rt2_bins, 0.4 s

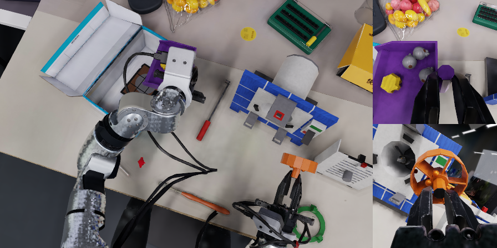R 295 -159 145, 97 7 23, -6 -85 52, 13. L 429 123 162, 83 3 -55, 7 -100 4, 14. Camera 140 12 807, 25 11 -96, 39 -92 0

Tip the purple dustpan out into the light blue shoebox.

0 128 128 128 128 128 128 255 128 143 136 81 124 129 255
